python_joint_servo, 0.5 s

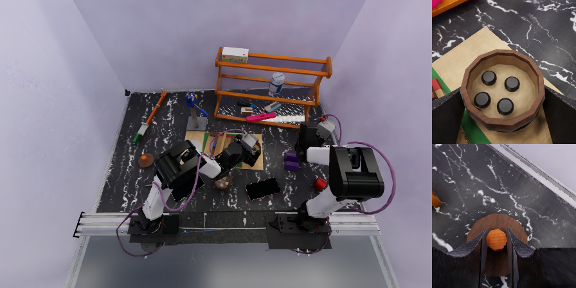R joints -3 94 34 23 44 23, 351 -428 47, 54 -72 -43, -78 -62 6, 21. L joints -54 124 56 53 -7 0, 333 -126 31, 66 -71 -26, -74 -68 -2, 81. Camera -117 18 845, 51 3 -86, 0 -100 -4
right.servo_j([-0.051, 1.634, 0.588, 0.403, 0.768, 0.407])
right.gripper.move(0.021)
left.servo_j([-0.948, 2.172, 0.985, 0.931, -0.125, -0.003])
left.gripper.move(0.081)

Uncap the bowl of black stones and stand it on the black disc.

right.servo_j([-0.053, 1.712, 0.571, 0.551, 0.827, 0.442])
right.gripper.move(0.000)
left.servo_j([-0.951, 2.212, 0.991, 1.007, -0.144, -0.021])
left.gripper.move(0.040)
